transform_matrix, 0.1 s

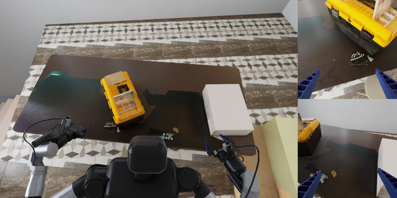R 248 -423 336, 90 35 -25, 37 -93 2, 103. L 334 426 319, 75 -29 -60, -34 -94 3, 103. Camera -93 -38 1390, 51 1 -86, 0 -100 -1
right matrix: 0.229 0.369 0.901 0.248 0.114 -0.929 0.352 -0.423 0.967 0.022 -0.254 0.336; gripper: 0.103
left matrix: 0.570 -0.341 0.748 0.334 -0.180 -0.939 -0.292 0.426 0.802 0.031 -0.597 0.319; gripper: 0.103

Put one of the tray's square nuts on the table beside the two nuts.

left matrix: 0.570 -0.341 0.748 0.335 -0.180 -0.939 -0.292 0.426 0.802 0.031 -0.597 0.318
